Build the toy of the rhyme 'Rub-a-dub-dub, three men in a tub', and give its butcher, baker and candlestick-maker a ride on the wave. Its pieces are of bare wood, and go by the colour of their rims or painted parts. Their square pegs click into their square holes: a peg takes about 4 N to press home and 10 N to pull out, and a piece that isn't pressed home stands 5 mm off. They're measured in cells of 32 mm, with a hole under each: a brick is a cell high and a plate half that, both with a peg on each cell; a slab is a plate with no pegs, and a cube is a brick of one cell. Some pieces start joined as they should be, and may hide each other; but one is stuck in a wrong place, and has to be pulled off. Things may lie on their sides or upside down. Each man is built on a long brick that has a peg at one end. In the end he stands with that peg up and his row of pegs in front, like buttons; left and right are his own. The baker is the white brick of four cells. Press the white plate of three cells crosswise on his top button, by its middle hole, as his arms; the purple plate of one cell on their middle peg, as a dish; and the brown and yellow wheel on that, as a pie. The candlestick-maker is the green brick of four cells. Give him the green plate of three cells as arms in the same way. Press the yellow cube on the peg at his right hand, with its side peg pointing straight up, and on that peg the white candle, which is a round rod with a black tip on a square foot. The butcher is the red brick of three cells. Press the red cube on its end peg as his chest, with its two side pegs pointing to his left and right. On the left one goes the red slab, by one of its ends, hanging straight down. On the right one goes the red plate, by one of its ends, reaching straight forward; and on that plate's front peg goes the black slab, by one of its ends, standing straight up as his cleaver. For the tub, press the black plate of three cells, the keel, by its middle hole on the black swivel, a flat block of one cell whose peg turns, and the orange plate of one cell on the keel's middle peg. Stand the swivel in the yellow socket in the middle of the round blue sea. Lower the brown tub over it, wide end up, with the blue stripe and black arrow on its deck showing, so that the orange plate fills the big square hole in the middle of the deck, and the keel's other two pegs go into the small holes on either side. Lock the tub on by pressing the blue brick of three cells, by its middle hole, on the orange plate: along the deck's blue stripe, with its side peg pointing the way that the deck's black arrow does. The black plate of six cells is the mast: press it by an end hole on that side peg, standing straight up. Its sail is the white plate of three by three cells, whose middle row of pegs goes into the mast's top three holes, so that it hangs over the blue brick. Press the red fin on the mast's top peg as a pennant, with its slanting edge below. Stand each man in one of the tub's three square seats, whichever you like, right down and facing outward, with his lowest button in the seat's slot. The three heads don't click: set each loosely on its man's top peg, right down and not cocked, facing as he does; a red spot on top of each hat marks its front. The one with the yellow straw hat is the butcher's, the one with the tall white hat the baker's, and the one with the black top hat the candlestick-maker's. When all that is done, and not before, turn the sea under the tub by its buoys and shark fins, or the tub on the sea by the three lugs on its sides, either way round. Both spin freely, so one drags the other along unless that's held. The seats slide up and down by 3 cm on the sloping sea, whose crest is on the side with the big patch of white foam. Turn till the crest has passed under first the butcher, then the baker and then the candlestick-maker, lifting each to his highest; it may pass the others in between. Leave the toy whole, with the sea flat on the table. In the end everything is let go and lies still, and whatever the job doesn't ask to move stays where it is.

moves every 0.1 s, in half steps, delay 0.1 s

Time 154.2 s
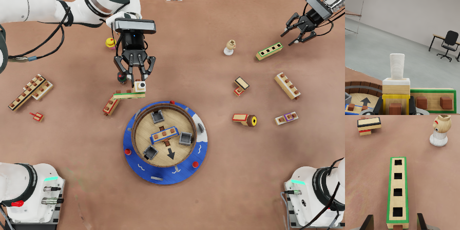C570 R630698411437571468454500589055e651602326 L471646327514515402406470482031e393580319

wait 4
R496506498
R492512498
R480526492
R472536489
R474534487
R472532481
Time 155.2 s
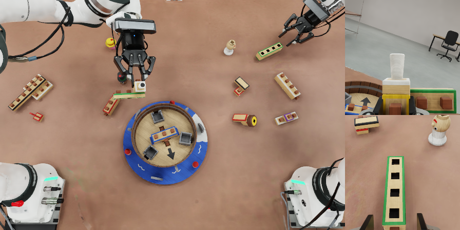C570 R628700411437570468455500589055e651603327 L471646327514515402406470482031e393580319

R474528481
R476522480
R480518480
R482514480
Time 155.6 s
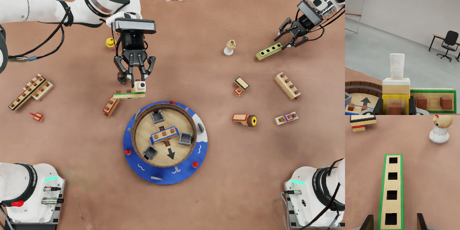C570 R625705410437570468455500589055e650603327 L471646327514515402406470482031e393580319

R484512482
R484510482
R484510482
R484508480
